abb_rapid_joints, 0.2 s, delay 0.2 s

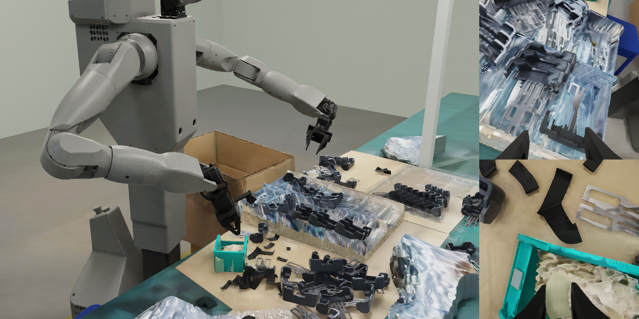R joints -8 -68 44 118 -74 -45 -20, 420 -261 99, 34 23 -91, 48 -88 -4, 18. L joints 41 64 -60 -80 42 8 77, 537 310 203, -14 -81 -56, -96 -4 29, 41. Camera 957 -1721 909, -32 88 -34, 94 34 0
T_ROB_R: MoveAbsJ [-7.8,-67.6,44.2,117.9,-73.6,-45.1,-20.4], vmax, fine, tool0;
T_ROB_R: g_MoveTo 18.0;
T_ROB_L: MoveAbsJ [41.5,63.6,-59.6,-80.1,41.6,7.8,76.6], vmax, fine, tool0;
T_ROB_L: g_MoveTo 40.6;

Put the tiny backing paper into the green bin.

T_ROB_R: MoveAbsJ [-10.6,-67.2,49.7,115.9,-73.3,-42.6,-20.1], vmax, fine, tool0;
T_ROB_R: g_MoveTo 12.6;
T_ROB_L: g_MoveTo 41.7;
